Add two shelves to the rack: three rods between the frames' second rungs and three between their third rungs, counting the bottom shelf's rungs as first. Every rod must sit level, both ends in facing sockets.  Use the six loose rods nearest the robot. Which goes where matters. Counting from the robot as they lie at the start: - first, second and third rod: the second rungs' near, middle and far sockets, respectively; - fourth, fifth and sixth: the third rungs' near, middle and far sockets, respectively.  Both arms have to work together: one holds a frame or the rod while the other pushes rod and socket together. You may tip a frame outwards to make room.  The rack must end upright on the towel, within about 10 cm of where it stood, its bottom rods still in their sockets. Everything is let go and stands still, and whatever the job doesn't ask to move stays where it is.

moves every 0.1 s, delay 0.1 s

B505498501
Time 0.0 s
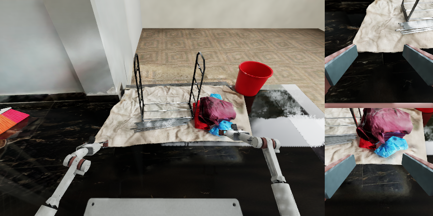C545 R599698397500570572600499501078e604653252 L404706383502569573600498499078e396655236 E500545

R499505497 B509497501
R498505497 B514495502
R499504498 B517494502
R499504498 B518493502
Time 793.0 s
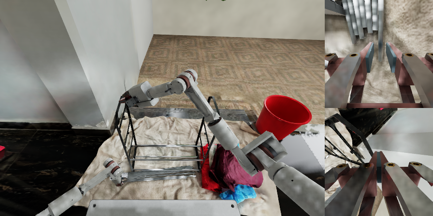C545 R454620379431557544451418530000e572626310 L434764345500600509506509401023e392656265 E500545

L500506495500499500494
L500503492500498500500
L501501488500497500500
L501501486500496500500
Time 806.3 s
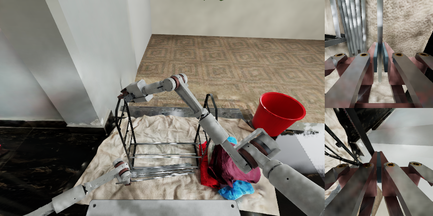C545 R450622388429555544454416529000e569617304 L452748333500600509514509401008e394648262 E500545

R501504499
R501504499
R501504499
R501504499
R501504499
R501504499
R501504500
R501504500
R501504499
R501504499
R501504499
R501505499
R502505499
R501506499
R501506499
R501505499
R502505499
R501505499
R501505499
R501505499
R501505499
R501505499
R502505499
R501505499
R501505499
R501505499
R501505499
R501505499
R501505499 L501494498
R502505499 L503489496501499500493
R501505499 L503487495
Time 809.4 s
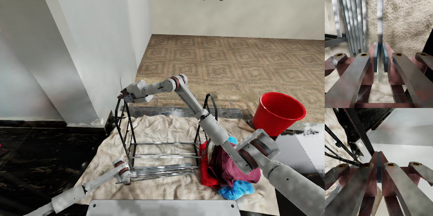C545 R450622388429554544454416529000e569617304 L452745333500599510514510402008e393648262 E500545

R501505500 L503487495502499499493
R501505499 L503487496
R501505499 L503488494501499500493
R501505499 L503487495502499500493e502503489
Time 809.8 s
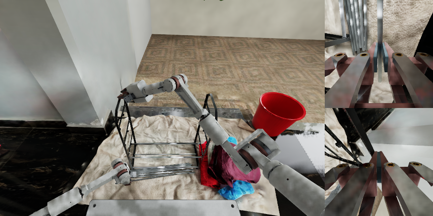C545 R450622388429554544454416529000e569617304 L453740331500599512516512402008e392649259 E500545

R501505499 L503492496e502503490
R502505499 L503492496501499499493
R502505499 L503488496
R501505499 L503487495502499500493
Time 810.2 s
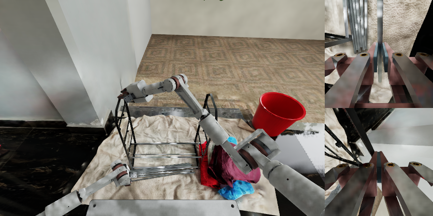C545 R450622388429555544454416529000e569617304 L454735329501599514516514402008e392650256 E500545

R501505499 L503488496
R501505499 L503488495501499499493
R501505499 L503487496502498499493e503503489
R501505499 L503487495e505504488
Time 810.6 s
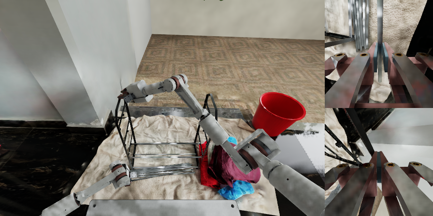C545 R450622388429555544454416529000e569617304 L455730327501599517518517403008e392651253 E500545

R501505499 L504492496
R502505499 L504492498502499500493
R501504499 L505489498503498500493
R501505499 L506488498502498500493
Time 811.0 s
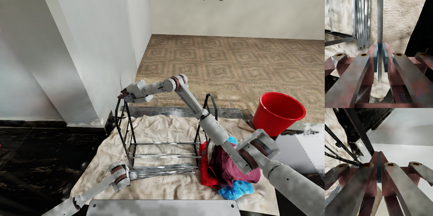C545 R450622388429554544454416529000e569617304 L456726326500598520520519404008e393651250 E500545

R501505499 L506487498502498500493
R501505499 L507487498502498500493
R501505499 L507488498502498500493e513504491
R501505499 L506489499502498500493e514504490
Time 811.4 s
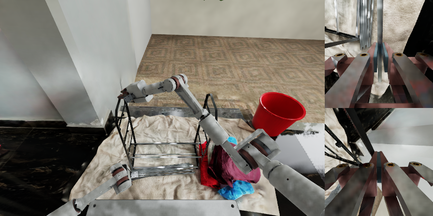C545 R450622388429555544454416529000e569617304 L459720326499597523523522405008e396652248 E500545

R501505499 L508489499502497500493
R501504499 L509489501502497501493
R501505499 L509489502502497501493
R501505499 L509489502503496501493
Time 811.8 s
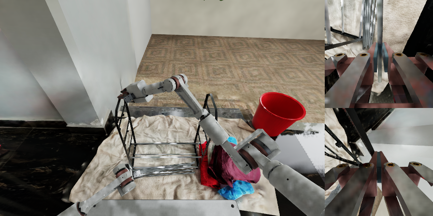C545 R450622388429555544454416529000e569617304 L462716326497597525526525407008e402653246 E500545

R501504499 L510489502503496501493e520502492
R502505499 L510489502502497501493e522502491
R502505500 L510489501502497501493
R501505500 L506493501
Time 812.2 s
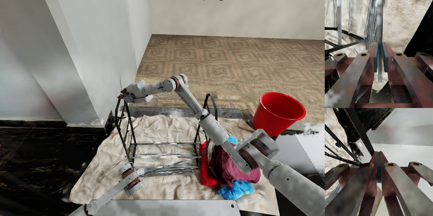C545 R450622388429555544454416529000e569617304 L465710327494595530531530410008e409654245 E500545

R501505499 L506494502502498500493
R501505499 L507491504502497501493e516500496
R501505499 L510490504502497501493e520500497
R501505499 L511490504503497501493
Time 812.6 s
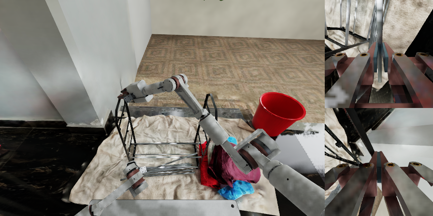C545 R450622388429555544454416529000e569617304 L469707329492594532533533412008e415654245 E500545

R502505499 L509490505503497501493
R501505499 L510490505503497501493
R501505499 L508492504502497501493
R501505499 L507494507502498501493
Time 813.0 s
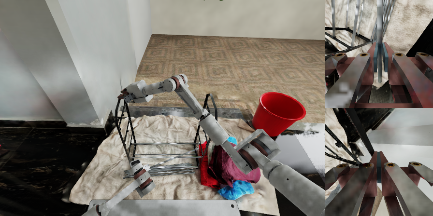C545 R450622388429554544454416529000e569617304 L472703330488593535537537415008e420653246 E500545

R501505499 L506494511502498501493
R502505499 L505494512502498501493
R502505499 L505494512503498501493
R501505499 L505494512503498501493
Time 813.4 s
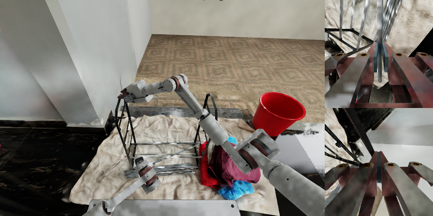C545 R450622388429554544454416529000e569617304 L474701335485591538539540417008e424652249 E500545

R501505499 L505495511502498501493
R501505499 L503497512
R501505499 L502498514501500501493
R501505499 L501499515502500501493
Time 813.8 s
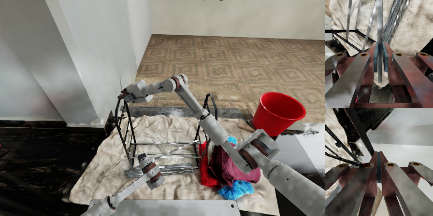C545 R450622388429554544454416529000e569617304 L475699340483590540539543419008e426651252 E500545

R501505499 L501499515
R501505499 L500499514501499501493
R501505499 L501499515502499501493
R501505499 L501499515e497496515
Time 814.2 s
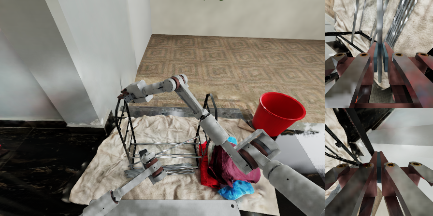C545 R450622388429555544454416529000e569617304 L476699346482589542539545420008e427650256 E500545

R501505499 L500499509e495497513
R501505499 L500499510501500501493
R501505499 L501500513
R502505499 L500499515502500501493
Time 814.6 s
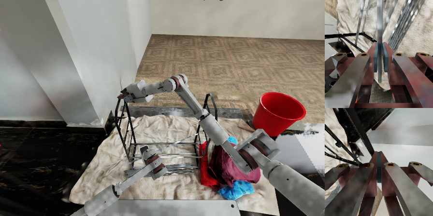C545 R450622388429555544454416529000e569617304 L476699351482589543539546420008e427649261 E500545

R502505500 L500499515
R501505500 L500500514502500501493
R501505499 L500499515
R501505499 L501499514e498495515
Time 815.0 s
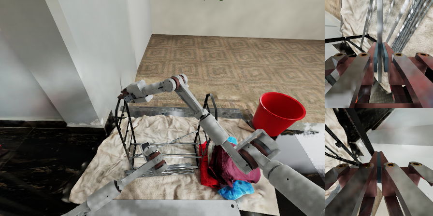C545 R450622388429555544454416529000e569617304 L476699357480587545538549421008e427647265 E500545

R501505499 L501499510e496496513
R501505499 L500499511502500501493
R501505499 L500500513
R501504499 L501500515501500501493
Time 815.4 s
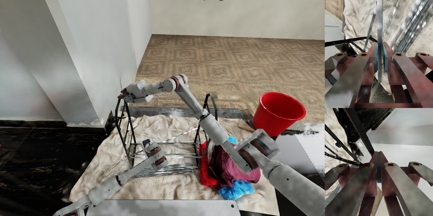C545 R450622388429555544454416529000e569617304 L476699362480586546537550422008e427646269 E500545

R501505499 L501500515
R501505499 L500500514502500501493
R501505499 L500499515
R501505499 L501500514e498494514
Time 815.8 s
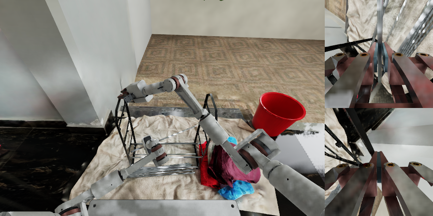C545 R450622388429555544454416529000e569617304 L477699368479585548536552423008e428644273 E500545

R502505499 L500499509e496495512
R502505499 L500500510502500501493
R501505499 L501502513
R501505499 L501502514
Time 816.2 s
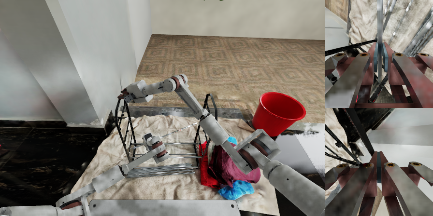C545 R450622388429554544454416529000e569617304 L477700372478584549536554424008e428642277 E500545

R501505499 L501501514
R501505499 L500502514501500501493
R501505499 L501502515
R501505499 L501501512
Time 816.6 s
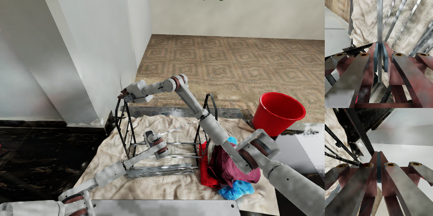C545 R450622388429554544454416529000e569617304 L477701378477584550535555424008e429639281 E500545

R501505499 L501501512e498494512
R501505499 L501503513501500500493e497493513
R502505499 L500503515
R502505499 L500504514
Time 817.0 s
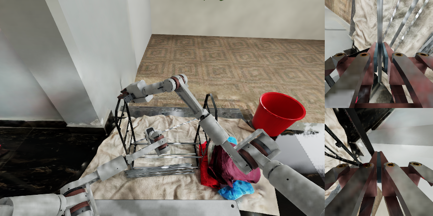C545 R450622388429554544454416529000e569617304 L478702384478583550535555424008e430636285 E500545

R501505499 L501503513501501501493
R501505499 L501503514
R501505499 L500503510
R501505499 L501502510
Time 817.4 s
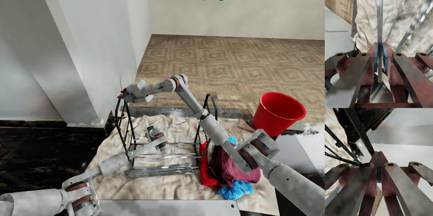C545 R450622388429554544454416529000e569617304 L478703389477583551534556425008e431633289 E500545

R501505500 L501503512
R502505500 L501503514
R501505499 L501503514
R501505499 L501503514501500500493e502489513
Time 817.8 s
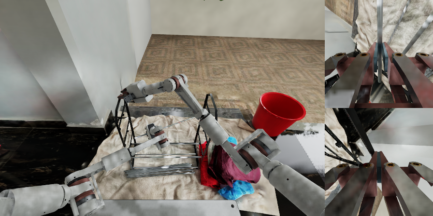C545 R450622388429555544454416529000e569617304 L478705394477583551534556424008e433630292 E500545

R501505499 L501503514e502489513
R501505499 L500502510
R502505499 L500503510501501501493
R502505499 L501504512
